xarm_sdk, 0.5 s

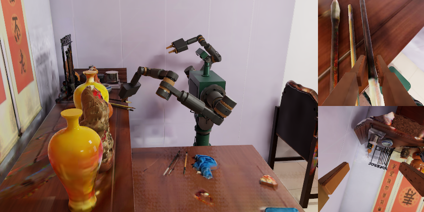R 188 -501 531, 94 1 -35, -13 95 -30, 72. L 569 12 276, 41 -40 -82, -68 -73 1, 14. Camera 523 1836 893, -10 -93 -34, -99 11 0
right.set_servo_cartesian([188.5, -501.0, 531.1, -139.5, 62.7, -135.2])
right.set_gripper_position(850)
left.set_servo_cartesian([568.7, 12.4, 275.8, 179.3, -34.9, -42.7])
left.set_gripper_position(167)

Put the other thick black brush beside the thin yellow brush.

right.set_servo_cartesian([188.5, -501.1, 531.3, -139.5, 62.8, -135.3])
left.set_servo_cartesian([573.1, 8.8, 259.9, 179.4, -34.7, -43.0])
left.set_gripper_position(0)
